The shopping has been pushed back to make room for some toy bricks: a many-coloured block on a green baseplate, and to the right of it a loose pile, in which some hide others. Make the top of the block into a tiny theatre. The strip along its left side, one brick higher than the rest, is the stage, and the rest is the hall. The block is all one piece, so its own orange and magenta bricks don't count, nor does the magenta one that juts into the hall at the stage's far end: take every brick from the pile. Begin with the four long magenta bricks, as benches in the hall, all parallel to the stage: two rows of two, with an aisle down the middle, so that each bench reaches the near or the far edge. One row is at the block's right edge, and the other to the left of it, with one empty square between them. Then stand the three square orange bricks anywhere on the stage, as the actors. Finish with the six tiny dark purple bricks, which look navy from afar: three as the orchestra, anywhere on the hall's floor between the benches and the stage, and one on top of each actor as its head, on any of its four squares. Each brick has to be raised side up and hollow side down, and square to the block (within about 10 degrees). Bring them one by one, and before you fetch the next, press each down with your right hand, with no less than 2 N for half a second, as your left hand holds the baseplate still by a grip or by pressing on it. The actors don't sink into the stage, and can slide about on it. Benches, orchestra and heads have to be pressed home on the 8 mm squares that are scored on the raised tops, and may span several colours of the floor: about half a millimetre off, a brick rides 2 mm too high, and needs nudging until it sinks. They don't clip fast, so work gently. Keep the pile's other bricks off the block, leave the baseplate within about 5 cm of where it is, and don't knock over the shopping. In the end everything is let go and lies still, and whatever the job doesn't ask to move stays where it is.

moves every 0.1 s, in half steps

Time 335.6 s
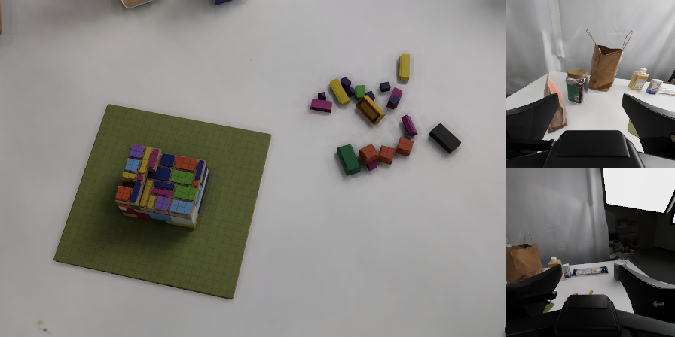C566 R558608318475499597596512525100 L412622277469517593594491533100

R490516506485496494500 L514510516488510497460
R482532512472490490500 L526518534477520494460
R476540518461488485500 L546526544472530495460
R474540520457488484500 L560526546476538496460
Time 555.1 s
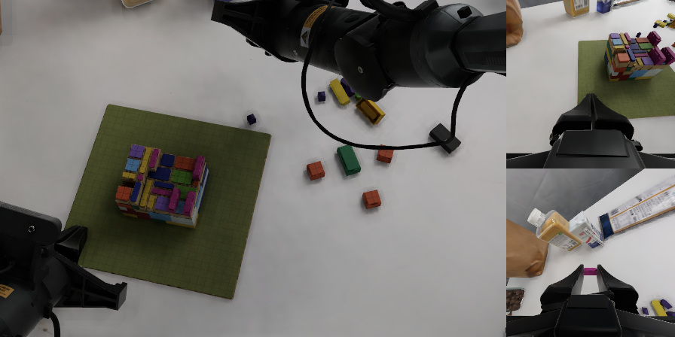C566 R495652364452564560585551513022 L451670309523568570595499470000

R459478530546472492500 L498510493
R458484524547472488500 L498508491
R461488522547472488500 L498508493
R461492520547474488500 L498510493
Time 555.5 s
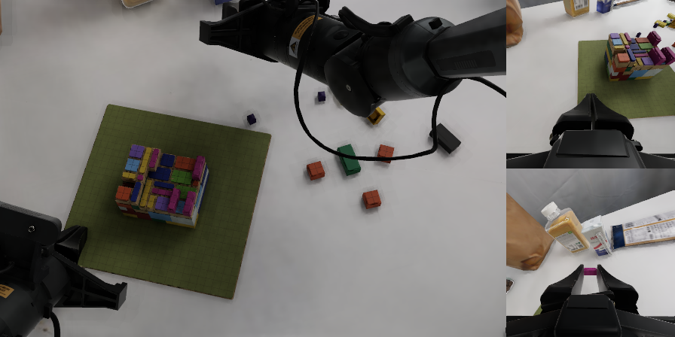C566 R491654367448555565585542532022 L451670309523568570595499470000

R464496519547474486500 L498510493
R465504515548476484500 L498508493
R468508512548476484500 L496510493
R473514509548478484500 L496510493
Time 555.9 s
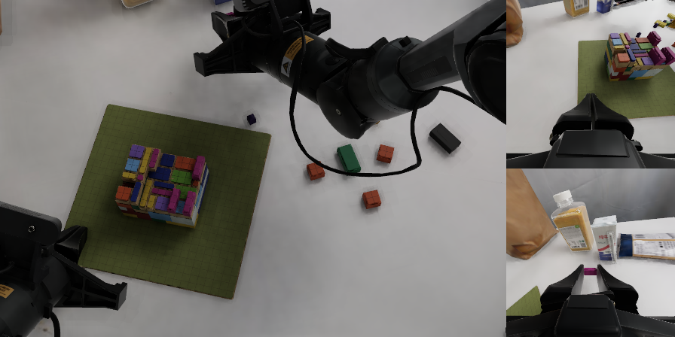C566 R488659369444546569583524551022 L451670309523568570595499470000

R477514508544480485500 L498510493
R480508505534484489500 L498510491
R483504502525486492500 L498508491
R483500502518490497500 L498508493
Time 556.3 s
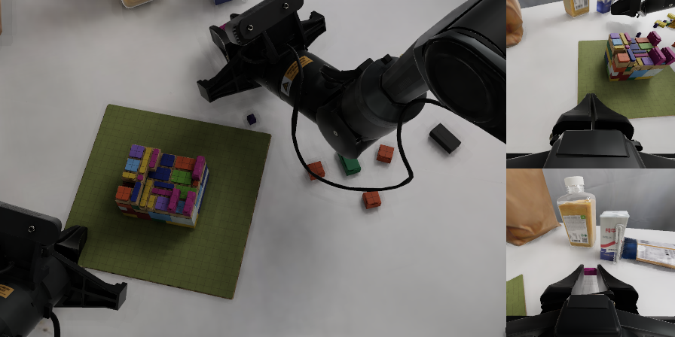C566 R487665369442539571579507561022 L451670309523568570595499470000

R485498500515492498500 L498510491
R487496503513494499500 L498510493
R487494503511494499500 L498508493
R487496501511494499500 L498508493
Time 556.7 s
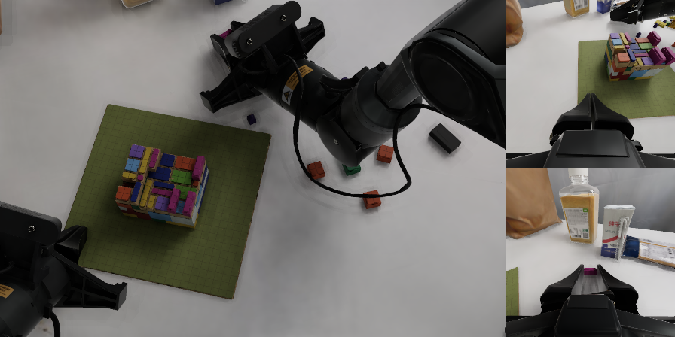C566 R487668369442539571578503562022 L451670309523568570595499470000

R485496500511494499500 L498510491
R485492502510494501500 L498510491
R485486502508494502500 L498510493
R487484503506496502500 L496508493
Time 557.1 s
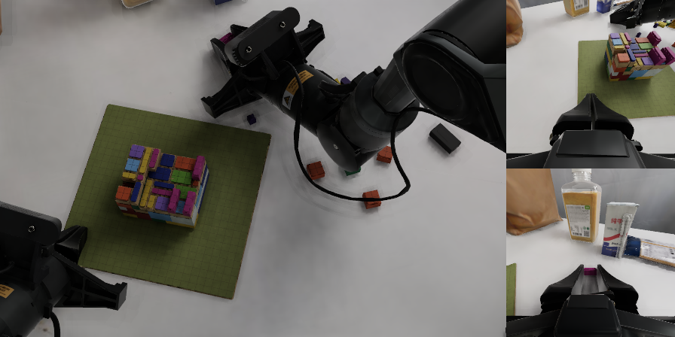C566 R487669368441538572577501563022 L451670309523568570595499470000

R487484503506496502500 L496508493
R487484503506496502500 L498510491
R487484503503496503500 L498510491
R489486503 L498510491
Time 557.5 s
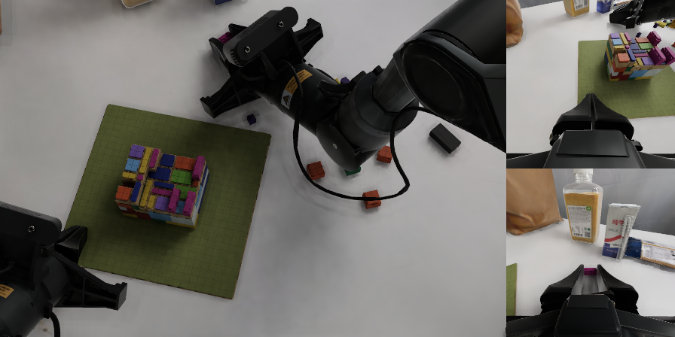C566 R486669368440537571577500564022 L451670309523568570595499470000

R491488502 L498508493
R495492503 L498510493
R498494501 L498510493
R499494502 L498508493
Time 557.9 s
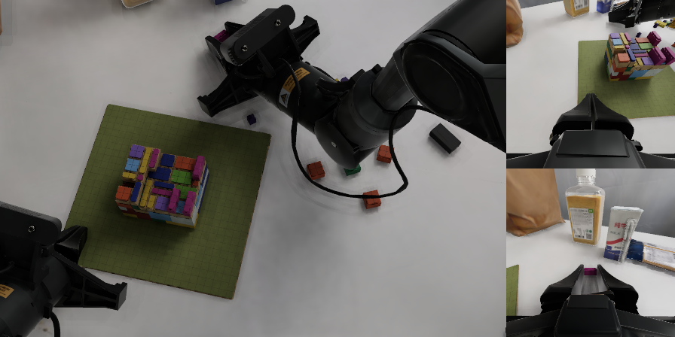C566 R485668369440536571576500565022 L451670309523568570595499470000

L498508493
L498510491
L498510493
L498508493
L496508493
R506512493499500498500 L498510493
R510524486495500495500 L498510493
R518520480493500494500 L498508491
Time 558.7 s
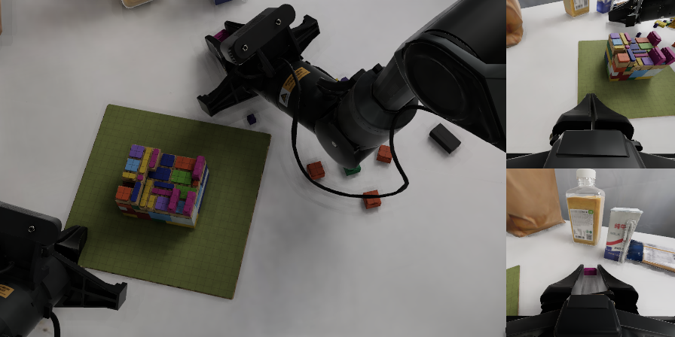C566 R485668369439536571576500565022 L451670309523568570595499470000

R524514473493500494500 L498508493
R527508470493500494500 L498510493
R527500470495500495500 L498510493
R525498470495500495500 L498508493
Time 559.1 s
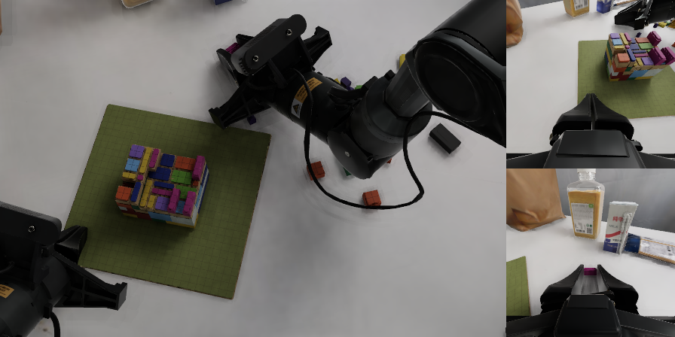C566 R489669364441540569576500565022 L451670309523568570595499470000

R525498470495500495500 L496508493
R527498470495500495500 L496510493
R527500468495502495500 L498510493
R527502468495502495500 L498508491
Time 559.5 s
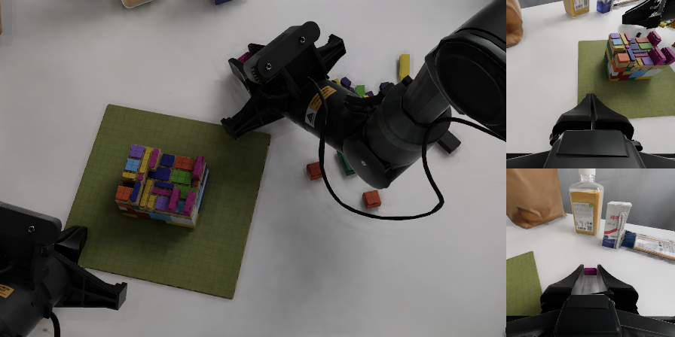C566 R493667359441543568576500565022 L451670309523568570595499470000

R527502468495500495500 L498508491
R529500471495500495500 L498510493
R528498473495502495500 L498510493
R520506481 L498510491
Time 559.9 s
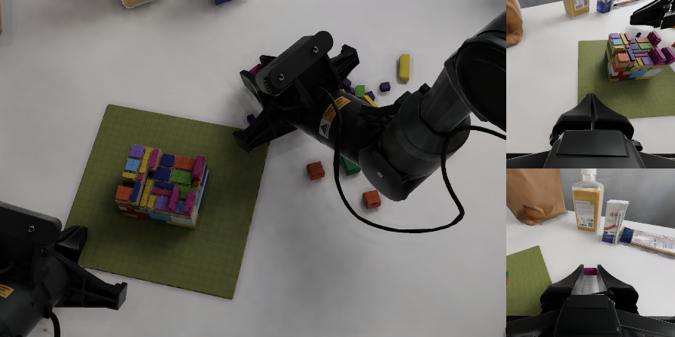C566 R496666355442546567576500565022 L451670309523568570595499470000

R513516489 L498510491
R510518494498502499514 L498508493
R507516496498502499508 L498508493
R507514496 L498510493
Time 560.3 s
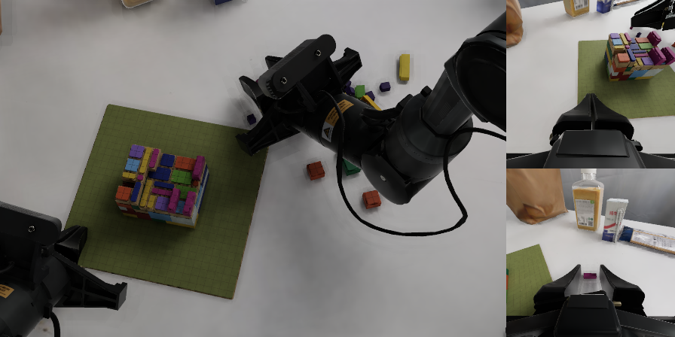C566 R497667354442546567576500565031 L451670309523568570595499470000

R509512498 L498510491
R509512496 L498508493
R507512496 L498508493
R507510498 L498510493
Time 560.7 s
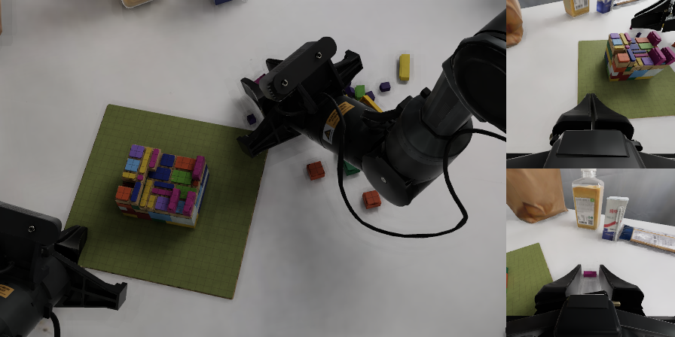C566 R497668354442546567576500565030 L451670309523568570595499470000

R504506499 L498510493
L496510493
R502488501 L496508493
R502478499 L498508493
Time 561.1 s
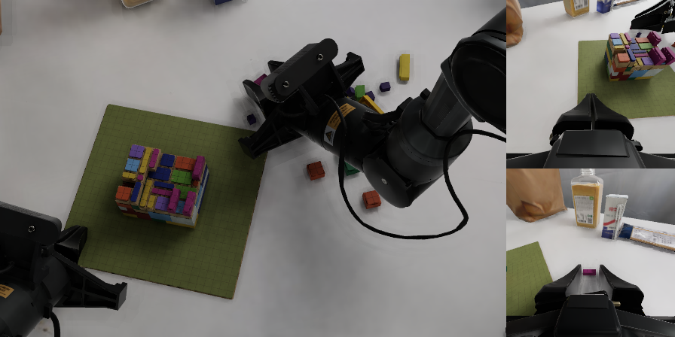C566 R497668354443547567576500565030 L451670309523568570595499470000

R504478501489500489500 L498510491
R504482501477500479500 L498508491
R504488501468500473504 L498508493
R501490502465500470500 L498510493
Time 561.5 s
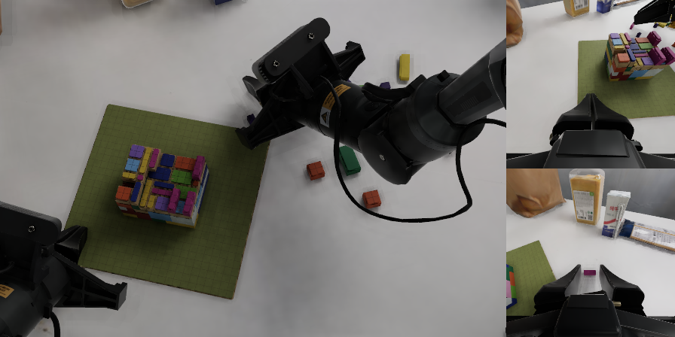C566 R498666353447557562576500565031 L451670309523568570595499470000

R502490501465500470500 L498510491
R504490501465500470500 L498508491
R504490499465500470500 L498508491
R506490500465500468500 L498510493
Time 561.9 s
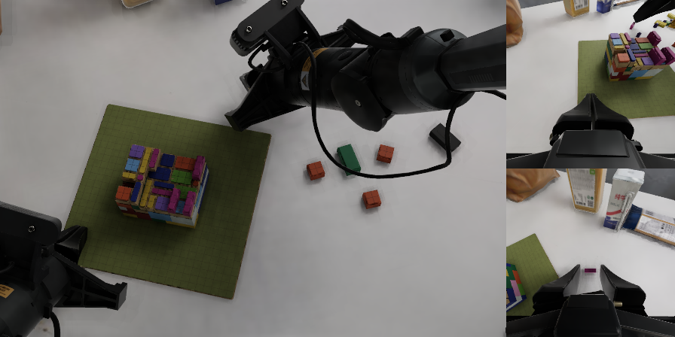C566 R497665353459578547576500565034 L451670309523568570595499470000

R506490500465500468500 L498510493
R508490500465500468500 L498508493
R508490500465498468500 L498508493
R509496496464498465500 L498510493
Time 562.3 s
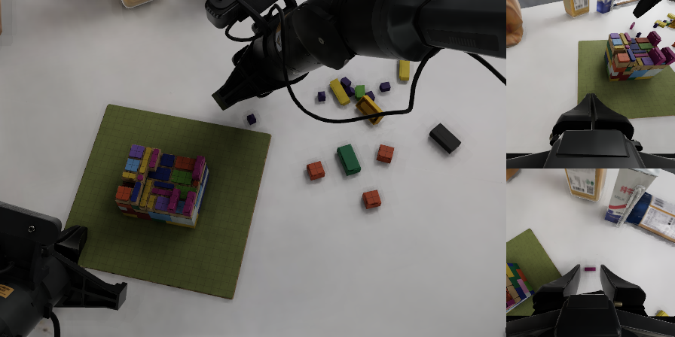C566 R497663354471589534576500565034 L451670309523568570595499470000

R510500492461498467500 L498510493
R510500492461498467500 L498508493
R511502491463498467500 L498508493
R511502491463498467500 L498510493
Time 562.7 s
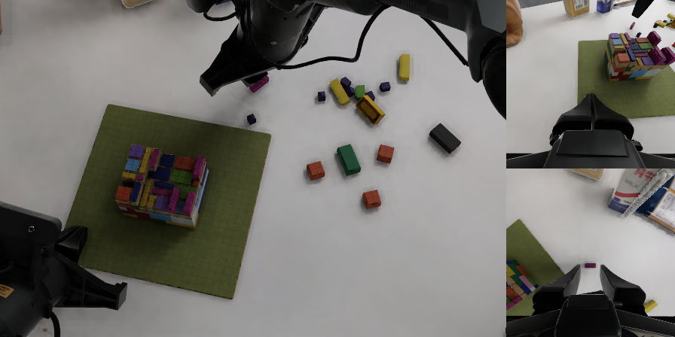C566 R497663354489599513576499565034 L451670309523568570595499470000

R510500492475500477500 L498510493
R510498492485500486500 L498508493
R510496494494500492500 L496508493
R507494498 L496510493
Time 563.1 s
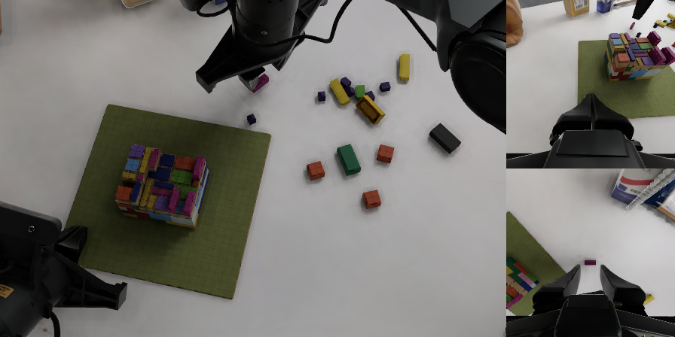C566 R498664353496600505576499565034 L451670309523568570595499470000

R504492499 L498510493
R504492499 L498508491
R504494499 L498508491
R504498499 L498510493
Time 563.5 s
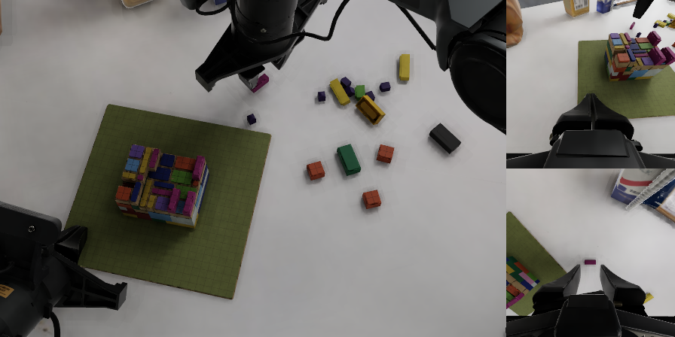C566 R498664353497600505576499565034 L451670309523568570595499470000

L498510493
L498508493
L498508493
L498510491
L498510491
R497510503 L498510493
R492518506 L496508493
R492524508501500502500 L496508493
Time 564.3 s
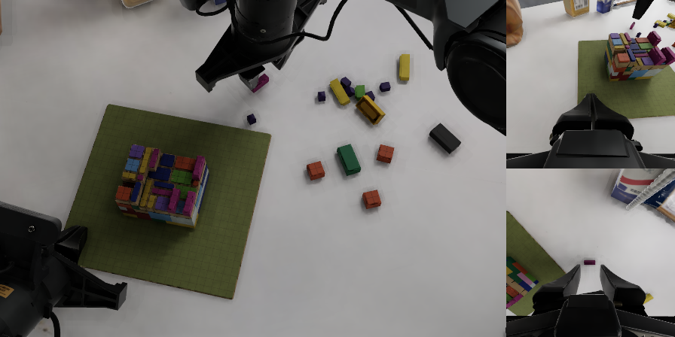C566 R498665353498600504576499565034 L451670309523568570595499470000

R492524506 L498510491
R492520506 L498510491
R493520504 L498508491
R495520505 L498508493
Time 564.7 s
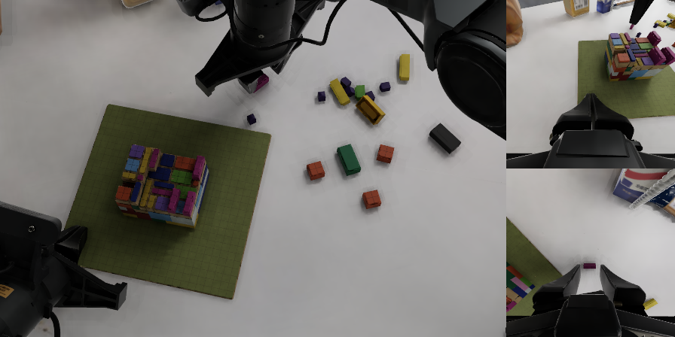C566 R498667354498600504576499565034 L451670309523568570595499470000

R495522503 L498510493
R497520503 L498510493
R498516499 L498510491
R499512498 L498508491
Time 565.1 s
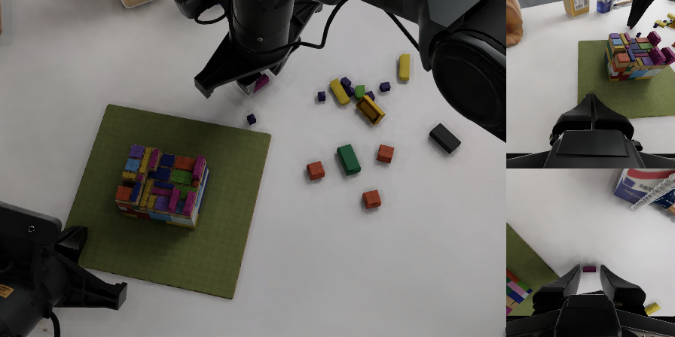C566 R497669354497600505576499565034 L451670309523568570595499470000

R499510498 L498508493
R500510500 L496510493
R500508500 L496510493
R501508498 L498508493
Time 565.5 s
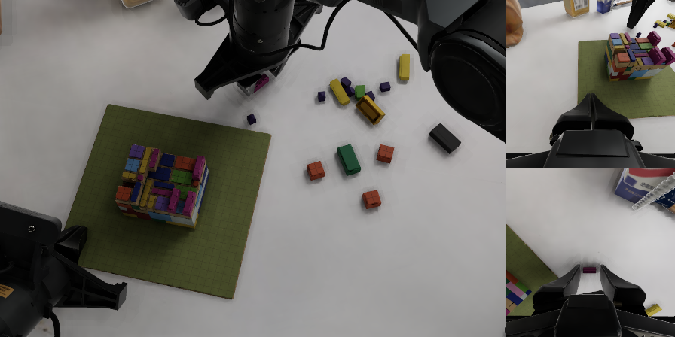C566 R497670354497600505576499565034 L451670309523568570595499470000

R499504498500500500478 L498508491
R498502499500500500478 L498510491
R500500500500500500488 L498510493
R500500500500500500490 L498508493
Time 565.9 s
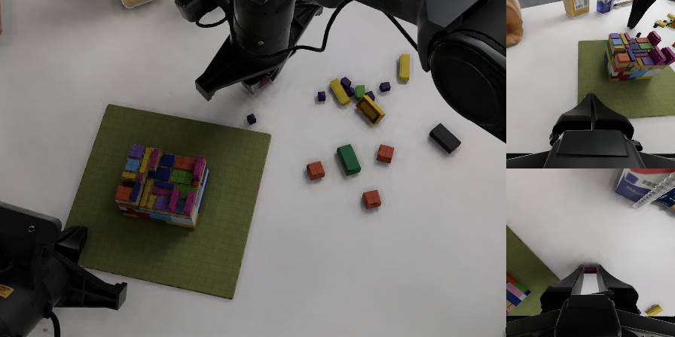C566 R497670354497600505576499565022 L451670309523568570595499470000

R500500500500500500490 L498508491
R500500500500500500490 L498508493
L498510493
L498510493
L498508493
L498508493
L496510493
L498510493
L498508491
L498508491
L498510493
L496510493
L498508493
L498508491
L498510491
R500490500 L498510493
R501478498 L498510493
R495454488499486502490 L498508493
R485428477501472504490 L498510491
R471412455501460504490 L498510493
R458408434502454507490 L498508493
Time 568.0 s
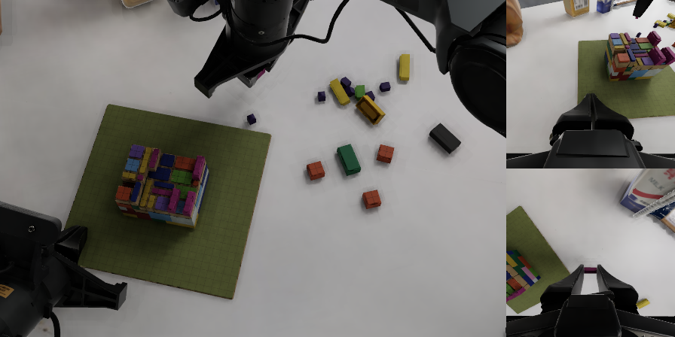C566 R495661351495600506566499575022 L451670309523568570595499470000

R450422424500456506490 L496510493
R451438420501460504490 L496510493
R460454427499468502490 L498510493
R461468425499466504490 L498508491
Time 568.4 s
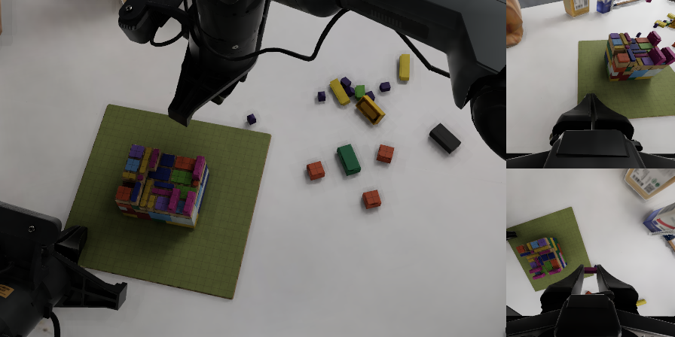C566 R488652341491599506550499586022 L451670309523568570595499470000

R461474425499466504490 L498510491
R466482435499470504490 L498510491
R472496445499470504490 L498510491
R477508454499472504490 L498508493
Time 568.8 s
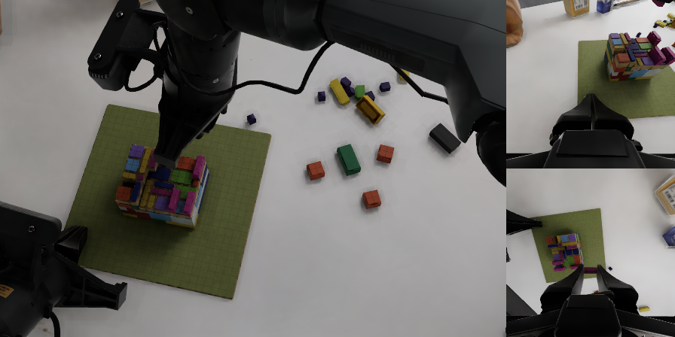C566 R482651330489599503533501594022 L451670309523568570595499470000

R477512463499474504490 L498508493
R480508474499480504490 L498510493
R486510482499488504490 L498510493
R491516487499492502490 L496508493
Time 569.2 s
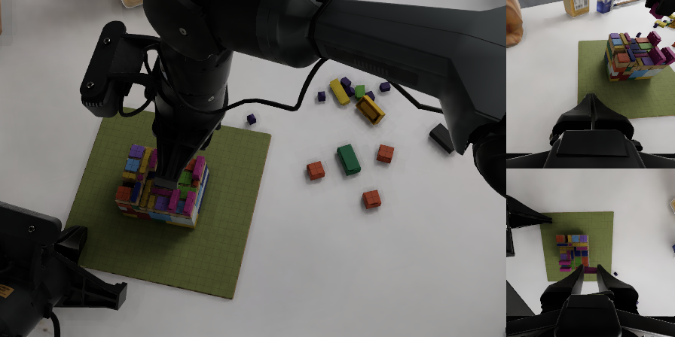C566 R480653326487599502524501597022 L451670309523568570595499470000

R494520490 L498508493
R494520492 L498510493
R496518493 L498510491
R494512492 L498508493
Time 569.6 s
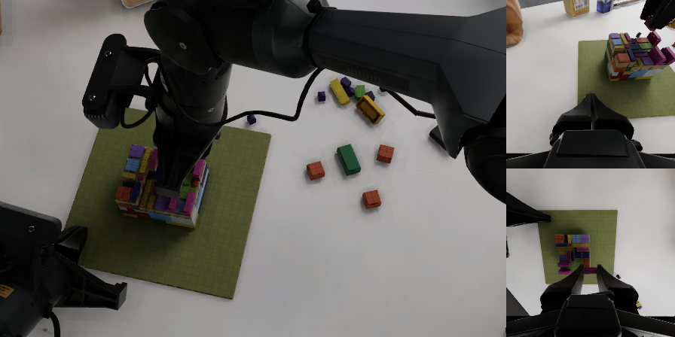C566 R480655326487599502523501597022 L451670309523568570595499470000

R494510492 L498508493
R494506490 L498510493
R494506490 L498510491
R496504491 L498508493
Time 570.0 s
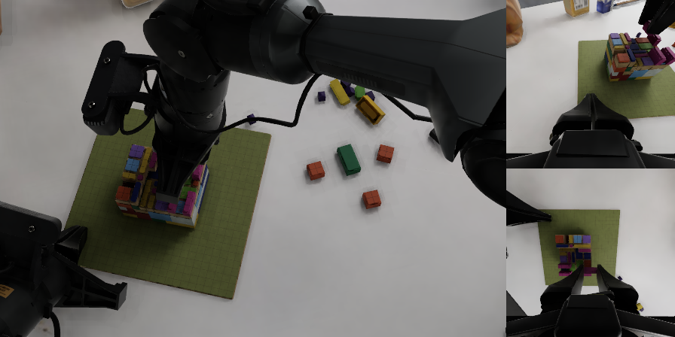C566 R479657325487599502522501597022 L451670309523568570595499470000

R496502493 L498510493
R497502495 L496510493
R497500495 L498508493
R497500495 L498508493
R497500495 L498510491
R497500497 L498510491
R499500498 L498510493
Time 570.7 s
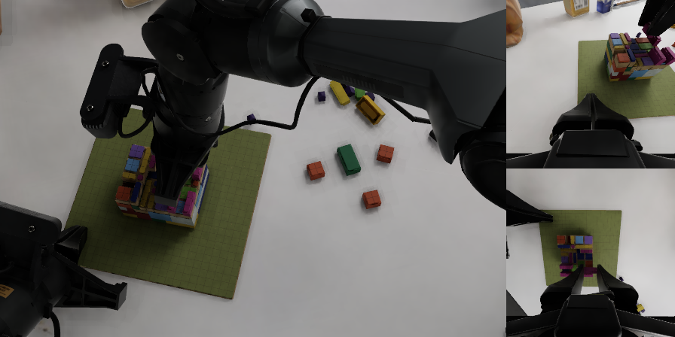C566 R479657324487599502522501598022 L451670309523568570595499470000

L498508493
L498508493
L498510493
L498510493
L496510493
R499506498 L498510493
R499510496 L498508493
R497516495 L498508491
R499518496499500502490 L498510493
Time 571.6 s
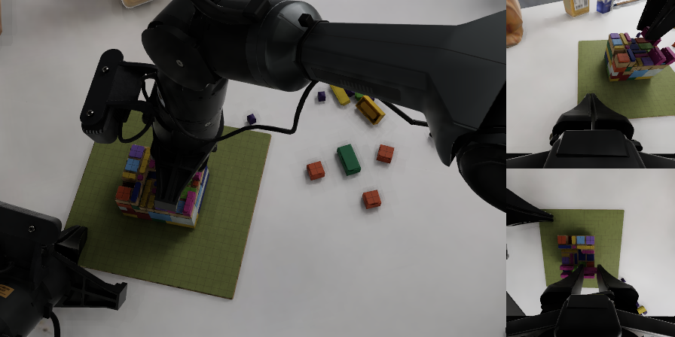C566 R478659323487599501522502598022 L451670309523568570595499470000

R499512498 L498510493
R498506499 L498508493
R500504500 L498508493
R502504501 L498510493
R502504501 L498510493
R502504501 L498510493
R502504501 L498508493
R502504501 L498508493
R502504499 L496510493
L496510493
L498508493
L498508491
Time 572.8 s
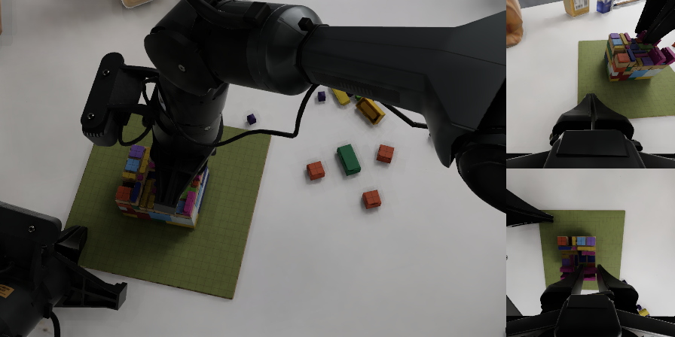C566 R478659323485599501522502598022 L451670309523568570595499470000

L498510491
L498510493
L498510493
R500502500 L498508493
R498502499 L498508491
R499502498 L498510491
R499502496 L498510493
R498502493 L498508493
R498502491 L498508493
R496504493 L498510493
R496504493 L498510493
R496504493 L498508493
R496502493 L498508493
R496502493 L496510493
R497502495 L496510493
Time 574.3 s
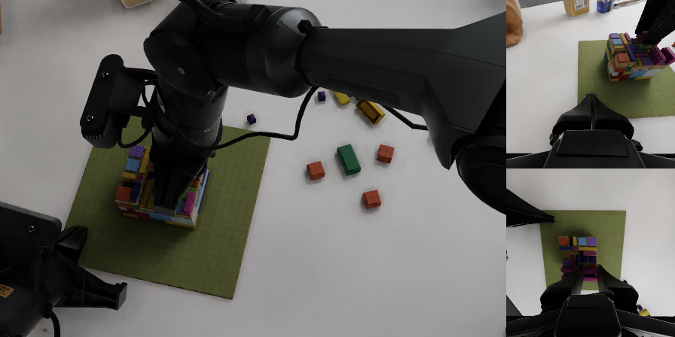C566 R478659323485599502522502598022 L451670309523568570595499470000

R497502497 L498508493
R497502497 L498508491
R497502497 L498510491
L498510491
L498508493
L498508493
L498510493
L498510491
L498508491
L498508491
R500500500 L498510493
R501498502 L498510493
L498510493
L498510493
L498508493
L498508493
R501498502498500499514 L498510493
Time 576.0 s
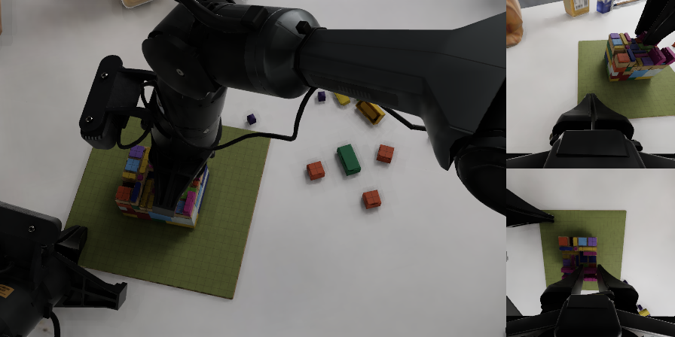C566 R478659323486599502522501598022 L451670309523568570595499470000

R501498502498500499510 L496510493
R501498502498500499506 L498508493
R500492506 L498508491
R502492507 L498510491
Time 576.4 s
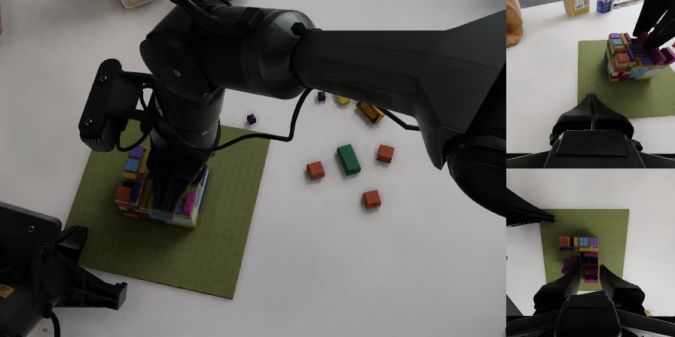C566 R478660322486599500522503598032 L451670309523568570595499470000

R500492506 L496510493
R501486504 L496508493
R499480504 L498508493
R499476502 L498510491
R499470504 L498510491
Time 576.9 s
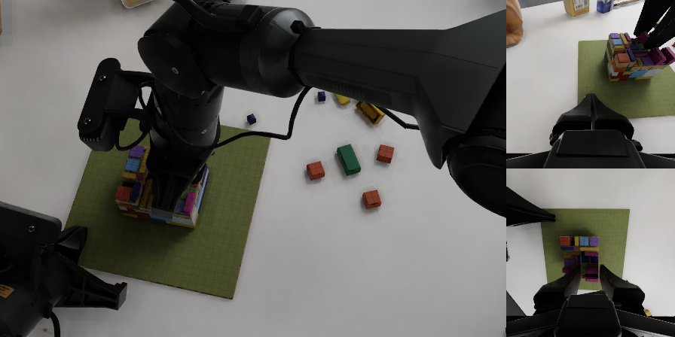C566 R478660322487599500521503598032 L451670309523568570595499470000

R497474503 L498508491
R496478505 L498508491
R496482505 L498510493
R499484504 L498510493
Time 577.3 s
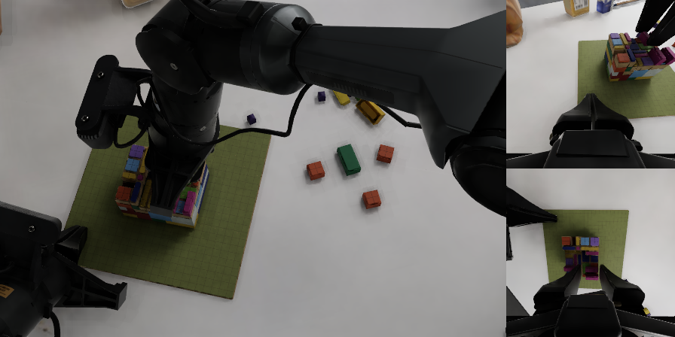C566 R478658322487599499521503598032 L451670309523568570595499470000

R499486504 L498508493
R498486506 L498508493
R499488504 L498510493
R499492504 L498510491
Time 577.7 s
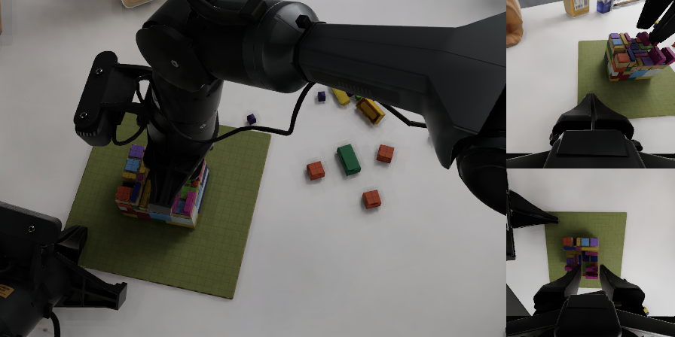C566 R477657322486599500521503598032 L451670309523568570595499470000

R499496502 L498508491
L498508493
L496510493
L496510493
L498510491
R501500502500500500467 L498508491
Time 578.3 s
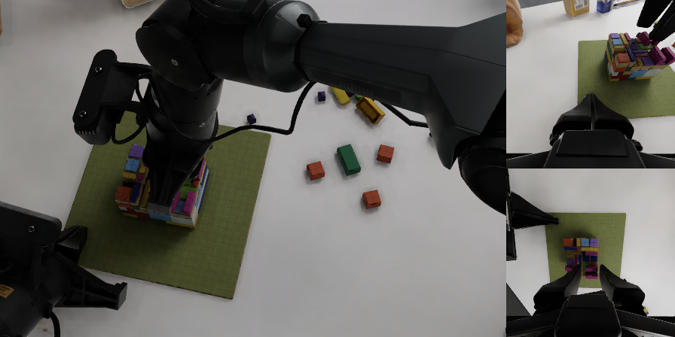C566 R477657322486599500521503598032 L451670309523568570595499470000

R503498503500500500467 L498508491
R505498504500500500482 L498510493
R507500506 L498510493
R507500506 L498508493
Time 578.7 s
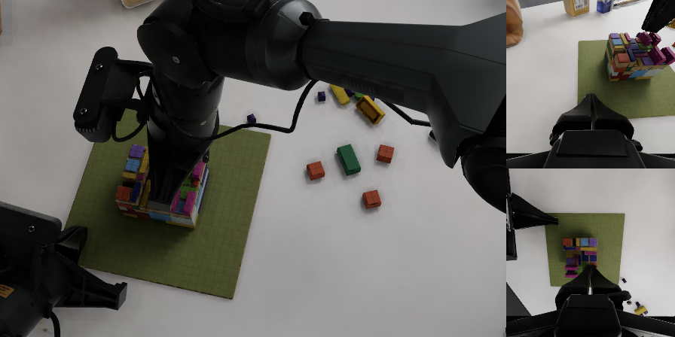C566 R477656323485599501522503598000 L451670309523568570595499470000

R505502504 L498508493
R506508502 L498510493
R504514499 L496510493
R504520499 L496508493
R507524498 L498508491
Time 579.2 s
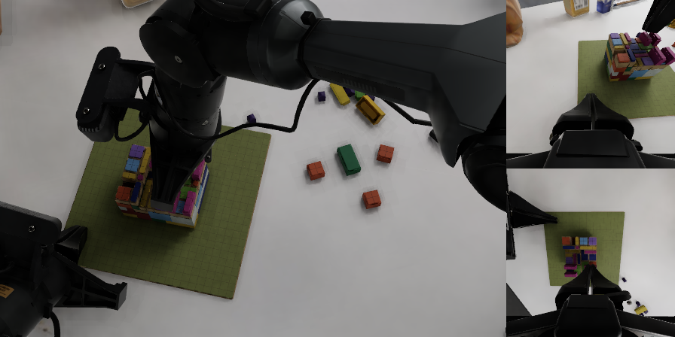C566 R478657322486599500522503597000 L451670309523568570595499470000

R504526499 L498510491
R502528501 L498510491
R502524501 L498510493
R502520501 L498508491
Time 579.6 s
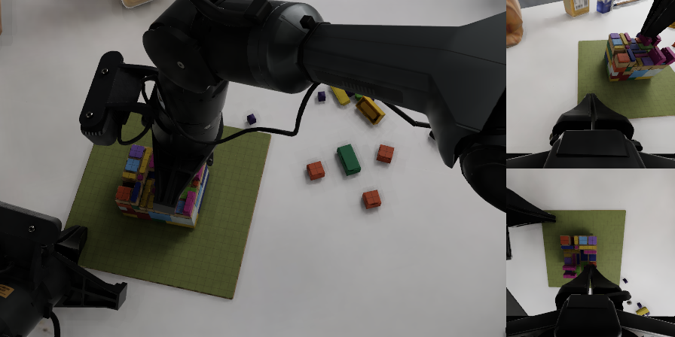C566 R478658322486599501522503597000 L451670309523568570595499470000

R502518501 L498508491
R502518501 L496510493
R502518501 L496510493
R502518501 L498510493
R502516501 L498508491
R502516501 L498508491
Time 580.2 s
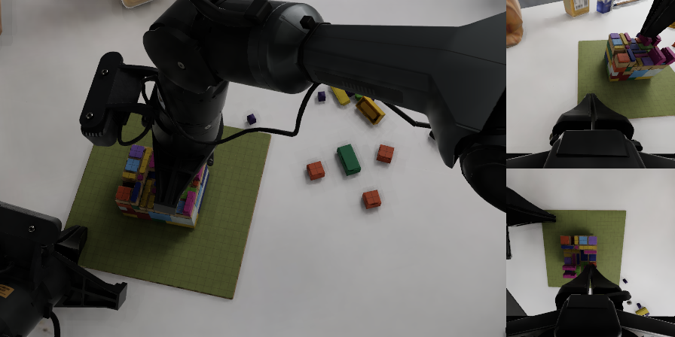C566 R478658322486599501521502598000 L451670309523568570595499470000

R502514501 L498510493
R502514501 L498510493
R502514501 L498508493
R502514501 L498508491
R502514501 L498510491
R502514501 L498510493
R502514501 L496510493
R502514501 L496510493
R502514501 L498508493
R504492501 L498508491
R506470500 L498510491
R506474500 L498510491
R504478501 L498508491
R529468506502502499500 L498508491
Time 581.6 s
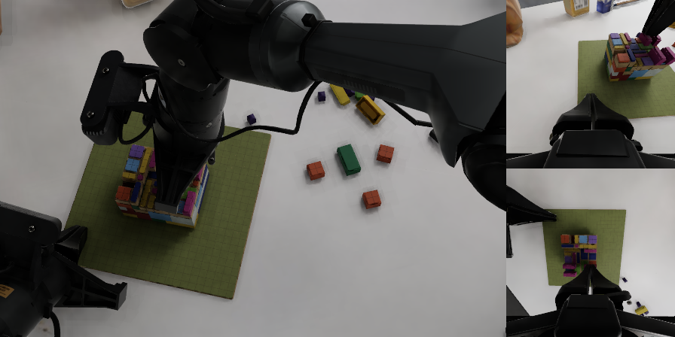C566 R479657322486599500521503598000 L451670309523568570595499470000

R556458509502504499500 L496510493
R556460509 L496510493
R568474510502504499527 L498508493
R578486509502504499527 L498508491
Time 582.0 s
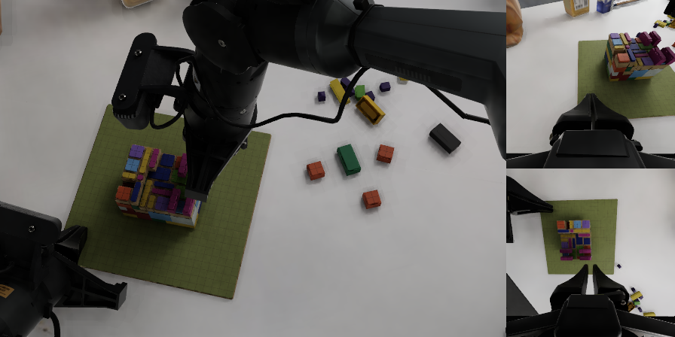C566 R488653323487599501524503597016 L451670309523568570595499470000

R584492511502504499519 L498510491
R585494515 L498510493
R583496516 L498508491
R583498515504502501500 L498510491
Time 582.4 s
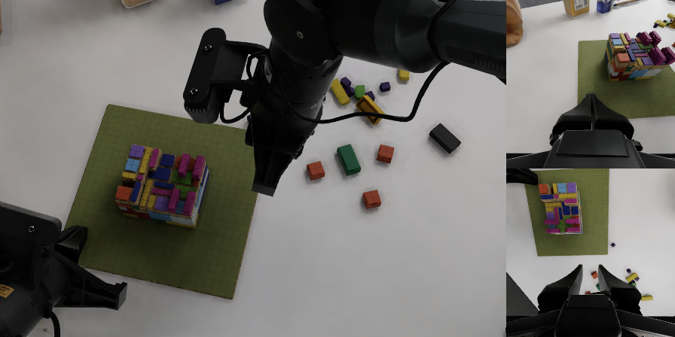C566 R503654325488599502526502597026 L451670309523568570595499470000

R581502514 L498508493
R581506514504502501500 L496508493
R579508513504502501500 L496510493
R575512512 L498510493
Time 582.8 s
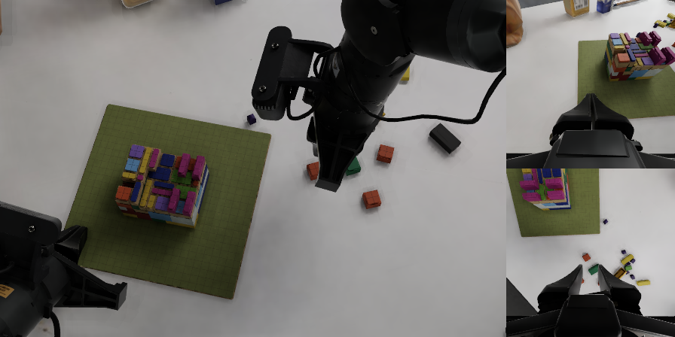C566 R517657327489599503527500596026 L451670309523568570595499470000

R567512512502504501500 L498508491
R558510510 L498508491
R545508508 L498510491
R528502505 L498510491
